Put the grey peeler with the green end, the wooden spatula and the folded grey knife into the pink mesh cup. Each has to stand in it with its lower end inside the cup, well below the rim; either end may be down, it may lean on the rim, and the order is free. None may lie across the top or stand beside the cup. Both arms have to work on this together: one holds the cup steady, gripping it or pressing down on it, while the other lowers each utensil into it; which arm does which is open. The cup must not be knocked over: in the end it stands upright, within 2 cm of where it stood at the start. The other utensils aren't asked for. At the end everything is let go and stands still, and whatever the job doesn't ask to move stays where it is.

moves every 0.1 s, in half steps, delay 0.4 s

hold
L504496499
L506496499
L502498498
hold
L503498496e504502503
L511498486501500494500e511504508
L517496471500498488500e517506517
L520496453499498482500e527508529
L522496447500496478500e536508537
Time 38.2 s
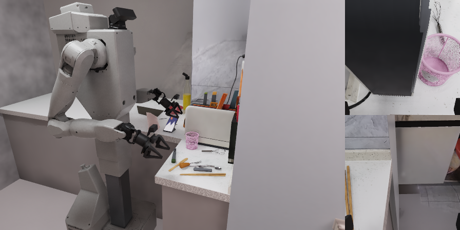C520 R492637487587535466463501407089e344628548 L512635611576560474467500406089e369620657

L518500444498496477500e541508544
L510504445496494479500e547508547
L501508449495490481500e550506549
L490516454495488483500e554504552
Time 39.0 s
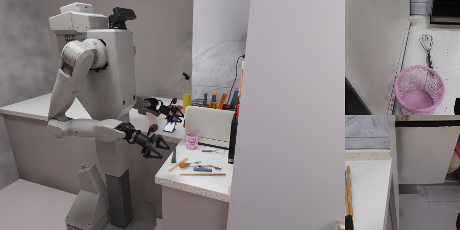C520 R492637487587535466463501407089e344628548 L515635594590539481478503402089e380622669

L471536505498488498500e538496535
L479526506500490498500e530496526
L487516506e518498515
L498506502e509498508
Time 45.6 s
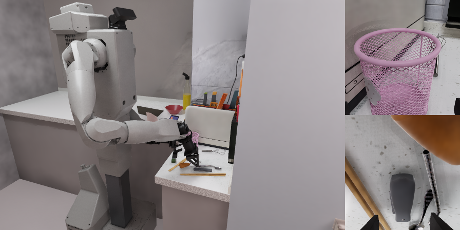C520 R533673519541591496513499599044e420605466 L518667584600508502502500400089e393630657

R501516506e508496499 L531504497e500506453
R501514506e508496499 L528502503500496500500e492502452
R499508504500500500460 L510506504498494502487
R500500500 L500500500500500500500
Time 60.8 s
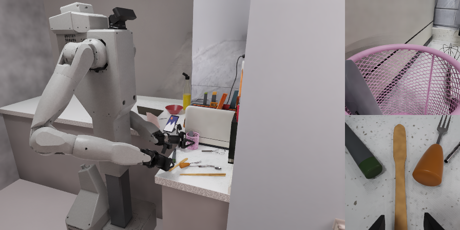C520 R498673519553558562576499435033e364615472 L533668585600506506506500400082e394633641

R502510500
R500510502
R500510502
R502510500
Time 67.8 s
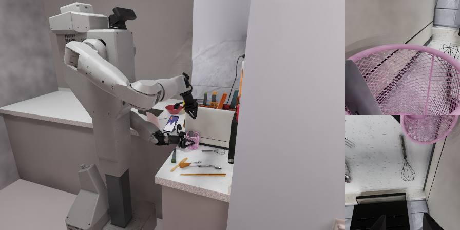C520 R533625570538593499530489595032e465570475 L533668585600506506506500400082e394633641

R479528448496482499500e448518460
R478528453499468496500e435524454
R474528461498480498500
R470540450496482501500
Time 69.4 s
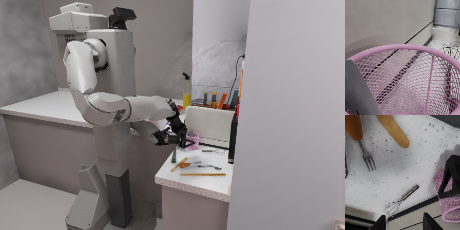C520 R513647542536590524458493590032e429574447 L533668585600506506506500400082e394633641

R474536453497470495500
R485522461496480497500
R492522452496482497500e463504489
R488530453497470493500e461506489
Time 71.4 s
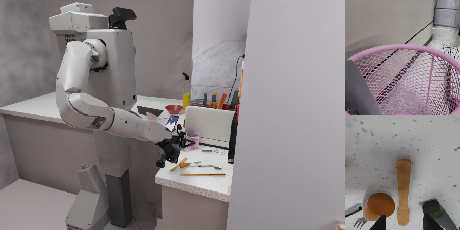C520 R501671521523590537416499555032e414572440 L533668585600506506506500400082e394633641

R498504500
R496506497
hold
hold
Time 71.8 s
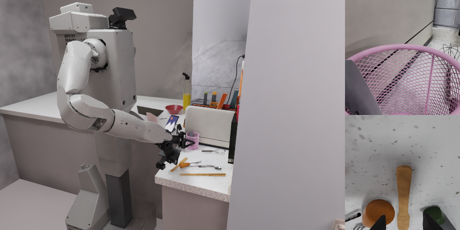C520 R501673521524590537416500555032e414574440 L533668585600506506506500400082e394633641

hold
hold
R502512500
R504524503
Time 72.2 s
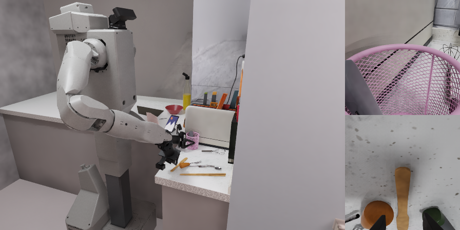C520 R501673521523590537416499555032e413574441 L533668585600506506506500400082e394633641

R504528503
R499528508
R499518506502498498500
R499514504
R500514502
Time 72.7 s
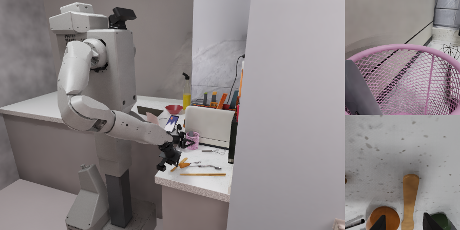C520 R502676520524590536416500555032e414575441 L533668585600506506506500400082e394633641

R500516502
R499514504
R499512504
R499510504
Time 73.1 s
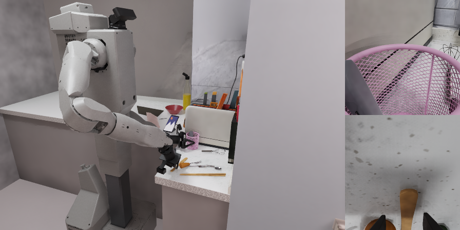C520 R502679521524590537416500554032e415577442 L533668585600506506506500400082e394633641

R499508504500500500468
R499508504500500500468
R504508499498502498483
R505508497498502498489
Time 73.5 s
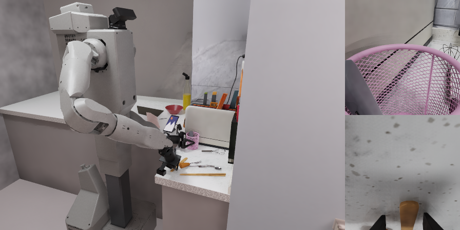C520 R502681521524590537416500554032e415578443 L533668585600506506506500400082e394633641

R505508497498502498489
R505508497498502498489
R504508499
R504508499
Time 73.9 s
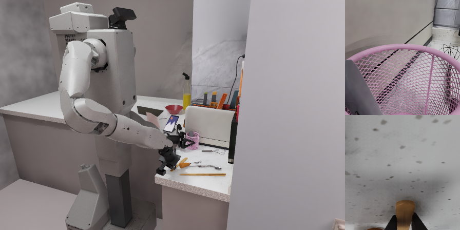C520 R501681522522590538416498554012e415578443 L533668585600506506506500400082e394633641

R505508497
R504508499
R504508499
R505508497
R503508496
R504508499
R505482497
R503454496
R493442507501508508490
R492442511503516517490
R489450518504522523490
R479454527505524527490
R480454531507524530490
R480458533507524532490
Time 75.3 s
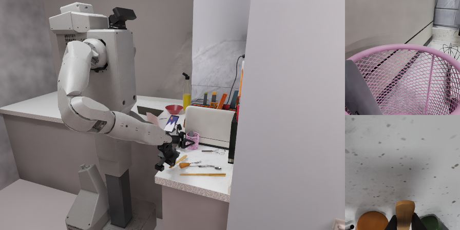C520 R500675522520591537418495557012e414576441 L533668585600506506506500400082e394633641

R486458536505526531490
R488456545505524529490
R496446546505524531490
R513432543505528531490e579430502
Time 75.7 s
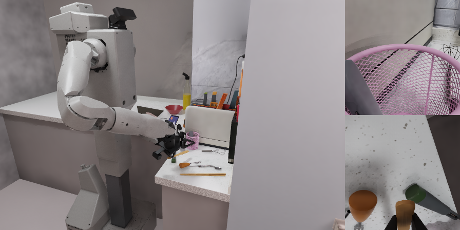C520 R497664526509593537433478571012e415575442 L533668585600506506506500400082e394633641

R518426546504530533490e578434508
R516428549506532536490e571446512
R515434553506532538490e564464517
R517436554505532540490e557478522
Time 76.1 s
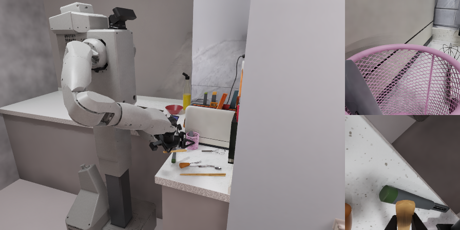C520 R493659533496592540451463579012e422571442 L533668585600506506506500400082e394633641

R519440556505532540490e552486525
R520442558507532540490e550490527
R526444557508532538490e550492527
R531444554506532536490
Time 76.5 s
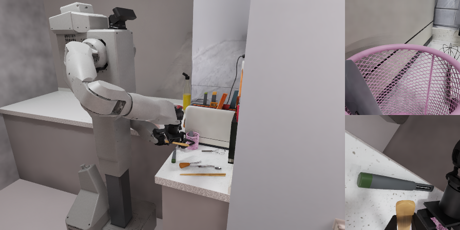C520 R496649540487589544472454584012e431563443 L533668585600506506506500400082e394633641

R534450551506530534490
R537454545505526531490e536510529
R537462541503524529490e523532528
R527472545507528532490
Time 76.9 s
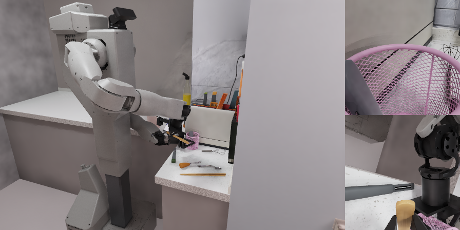C520 R498639550473581552506447585012e440562448 L533668585600506506506500400082e394633641

R521486540504526533490
R532474540505524531490e517538529
R540470538505524529490e511552532
R539472543509528532490
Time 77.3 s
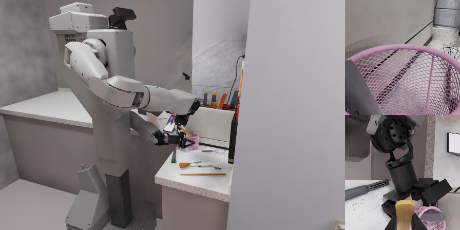C520 R506629558468572561534449579012e448561453 L533668585600506506506500400082e394633641

R530496538504526535490
R533492534504526533490e513538533
R541482534505526529490e511540532
R543484534507526530490
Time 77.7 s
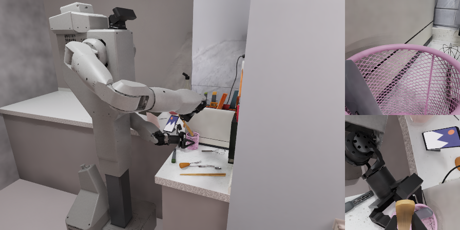C520 R513622565465562570558456568012e452567458 L533668585600506506506500400082e394633641

R536500529504524533490
R540494529507526532490
R542494528507526532490
R543496524505524529490
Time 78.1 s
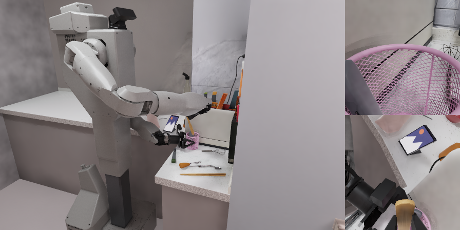C520 R520619571466553578577468555012e454572464 L533668585600506506506500400082e394633641

R525500517503514519490
R520500514503512515490e501520518
R524498512505516519490
R524502514505516519490
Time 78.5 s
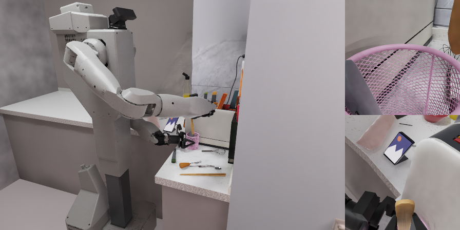C520 R529619576470542586592488538012e457576469 L533668585600506506506500400082e394633641

R514506511502510513490
R511502508502508511490
R513500506504508513490
R515502505504510513490
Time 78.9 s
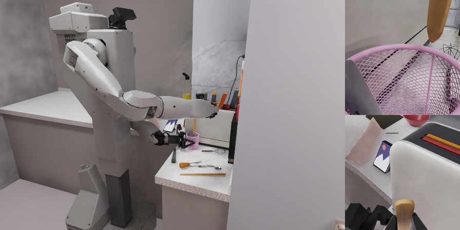C520 R535618578475537590596499527012e458579473 L533668585600506506506500400082e394633641

R513504504502510513490
R513502506502510513490
R511500504503508509490
R505498505
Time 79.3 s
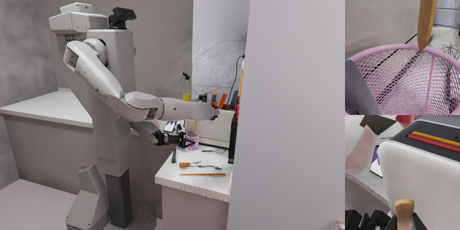C520 R537619579478534591597506522012e458581474 L533668585600506506506500400082e394633641

R499498504
R500496502
R500496502
R500496502
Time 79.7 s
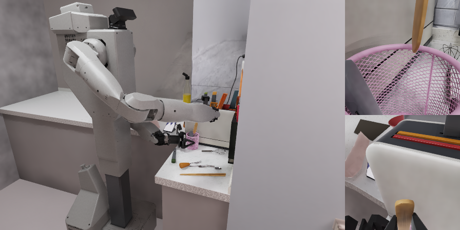C520 R540620579481532593598513515012e458582475 L533668585600506506506500400082e394633641

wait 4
R502520502
R504542503
R503564505
R501574506
R499566506
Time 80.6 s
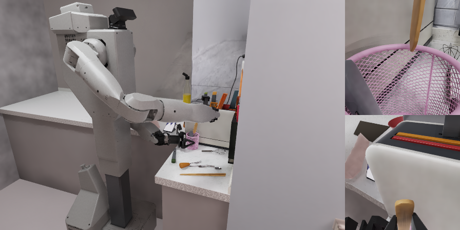C520 R540620579482531593598514515012e458583476 L533668585600506506506500400082e394633641

R497554504
R498544502
R500538500e496524522
R500532500e497522520
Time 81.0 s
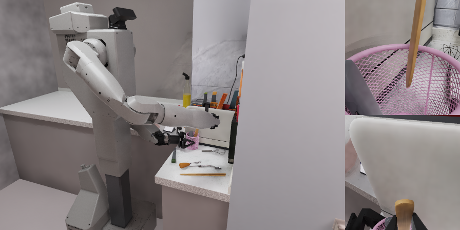C520 R542631580483531594598514513012e458586480 L533668585600506506506500400082e394633641

R497526504
R493526503
R496522501
R498520500
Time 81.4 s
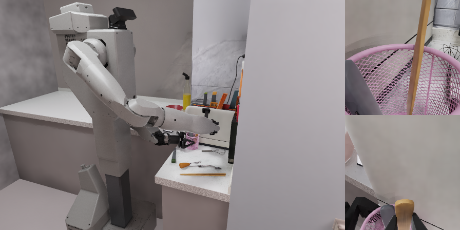C520 R542639580483531593598514514012e458590484 L533668585600506506506500400082e394633641

R498518500
R498518500
R498514500
R498510502
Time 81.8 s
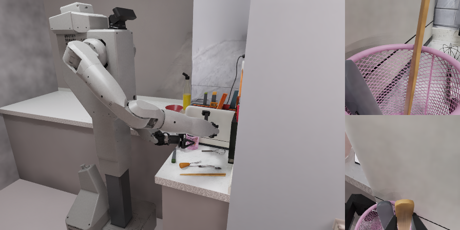C520 R542643580483530594598514513012e458592486 L533668585600506506506500400082e394633641

R498506500
R498504500
R498504500
hold
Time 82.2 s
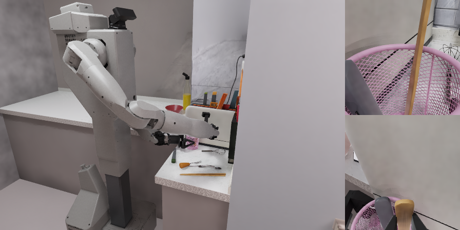C520 R542645580483530594598514513012e458593487 L533668585600506506506500400082e394633641

hold
R498502500500498500514
R498502500500500500512
R500502500500500500509
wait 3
R506490477
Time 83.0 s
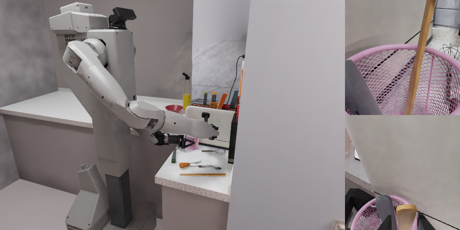C520 R541646580482531593598514515022e458593488 L533668585600506506506500400082e394633641

R510484455
R493492436496504499522
R479498425492508497522
R461504420492508497512
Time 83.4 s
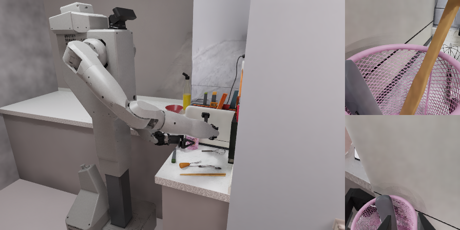C520 R541646580482531593598514515022e458593487 L533668585600506506506500400082e394633641

R473506445494506499500
R465512455492506499500e453504453
R452520463490508496500e440506449
R434522458490510496500
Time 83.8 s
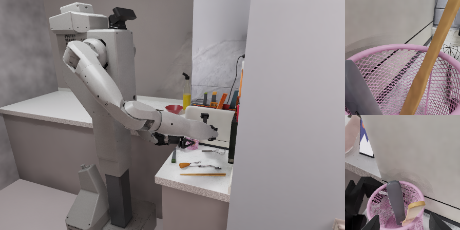C520 R538644570484533593598513513043e453592479 L533668585600506506506500400082e394633641

R453522455490508498500
R456520452490508498500
R452520459491510494500
R438520461491508494500
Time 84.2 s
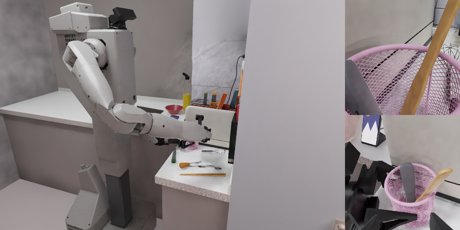C520 R531646563490538592599510507044e444591469 L533668585600506506506500400082e394633641

R452524461492506499500
R450528461490508498500
R450524463489510496500
R436524462490508496500e425498464
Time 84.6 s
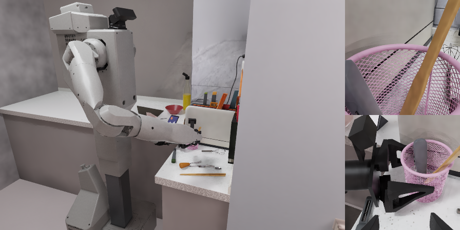C520 R522649555497544590600507500044e433590459 L533668585600506506506500400082e394633641

R453524465492508499500e441502475
R453536469492510499500
R454538472490508496500
R456532476492506497500
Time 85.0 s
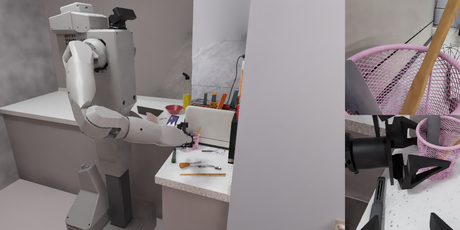C520 R513654548504550586600503494044e423588452 L533668585600506506506500400082e394633641

R462532473492506499500
R473522483494504499500
R487520492
R496522497
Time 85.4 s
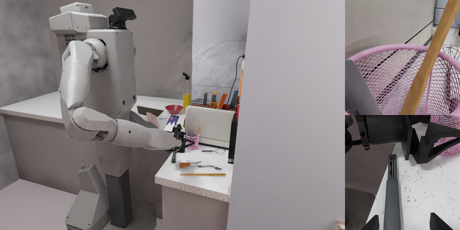C520 R504660543510555583599500488044e413588448 L533668585600506506506500400082e394633641

R500522500
R502520502
R497518504
R500516502
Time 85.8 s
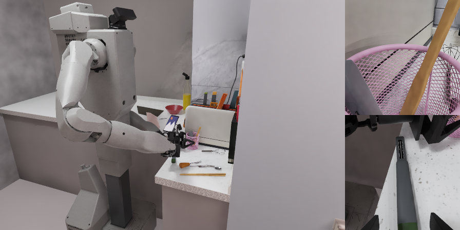C520 R500666540512558581599499485044e408588447 L533668585600506506506500400082e394633641

R500516502
R500518500
R498512502
R498506502
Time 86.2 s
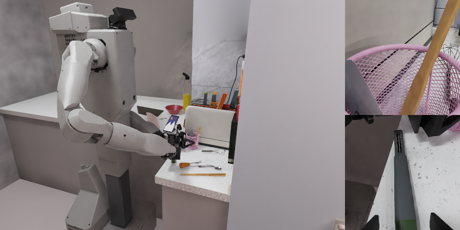C520 R500669540513558581599499485044e409589448 L533668585600506506506500400082e394633641

hold
hold
hold
R503514507500502500495
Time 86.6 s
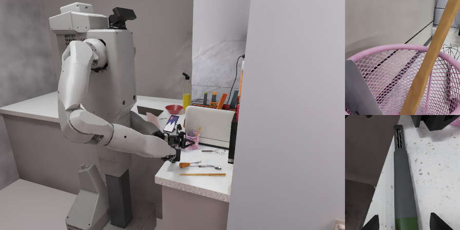C520 R500672539513558581599499485044e409590449 L533668585600506506506500400082e394633641

R504528511500502502495
R500534512
R498532510
R499522504
R500516502
R500510502
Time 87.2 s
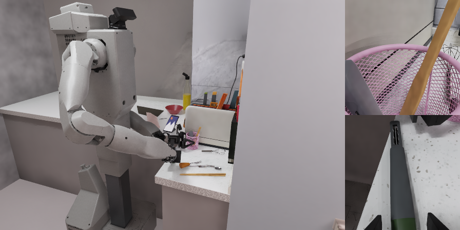C520 R501675540513558580599499484039e410592450 L533668585600506506506500400082e394633641

R500508500
R500506500500502500462
R498504500500502500462
R498502500500500500476
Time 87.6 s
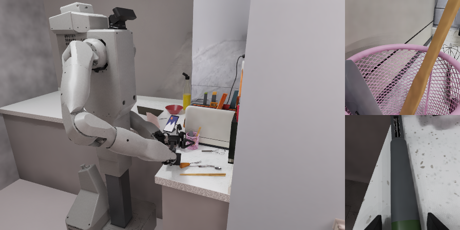C520 R501679541513558580599500484039e411594452 L533668585600506506506500400082e394633641

R498502500500500500476
R498500500500500500476
R495498483
R494492466
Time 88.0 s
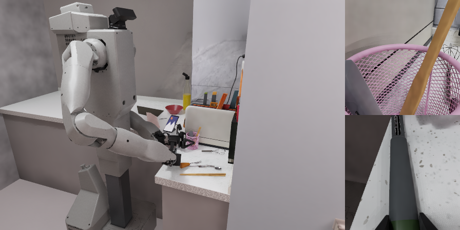C520 R501680542514558581599499484025e411594452 L533668585600506506506500400082e394633641

R490488441
R489484425
R492484430
R510452453489494494490e482474476
R525422476480488488490e494466477
R535402496477482482490
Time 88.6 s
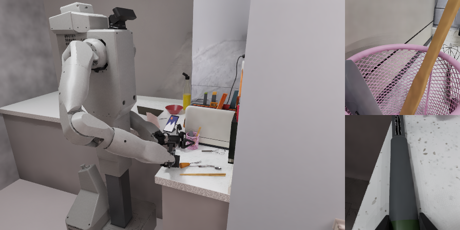C520 R498680535513558581599500484025e408592450 L533668585600506506506500400082e394633641

R536404500473478479490
R539408499469480480490
R540406501471480481490
R541408509471478481490
